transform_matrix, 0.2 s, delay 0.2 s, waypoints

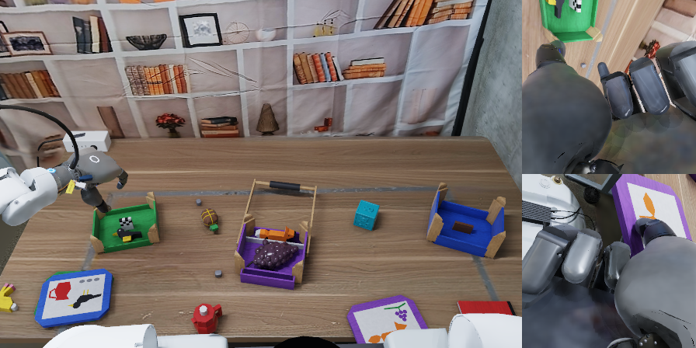R 255 -256 4, 46 88 -13, 6 11 99, 7, tips -53 -156 227, -54 -171 227, -28 -136 138, -7 -141 132, 7 -152 120. L 546 383 228, 29 21 -93, 93 -28 23, 50, tips -70 137 222, -70 198 222, -32 148 126, -15 158 120, 5 162 111. Camera -182 47 963, 73 -2 -68, -4 -100 -1
right matrix: -0.889 0.058 0.455 0.255 0.459 0.113 0.881 -0.256 0.000 0.992 -0.127 0.004; gripper: 0.007; thumb: -0.053 -0.156 0.227; index: -0.054 -0.171 0.227; middle: -0.028 -0.136 0.138; ring: -0.007 -0.141 0.132; little: 0.007 -0.152 0.120
left matrix: 0.217 0.932 0.290 0.546 0.937 -0.282 0.206 0.383 0.274 0.227 -0.934 0.228; gripper: 0.050; thumb: -0.070 0.137 0.222; index: -0.070 0.198 0.222; middle: -0.032 0.148 0.126; ring: -0.015 0.158 0.120; little: 0.005 0.162 0.111

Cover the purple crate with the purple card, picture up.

right matrix: -0.889 0.059 0.455 0.256 0.459 0.110 0.882 -0.254 0.002 0.992 -0.124 0.038; gripper: 0.000; thumb: -0.054 -0.155 0.227
left matrix: 0.231 0.928 0.292 0.546 0.933 -0.297 0.205 0.383 0.277 0.225 -0.934 0.228; gripper: 0.052; index: -0.069 0.197 0.222
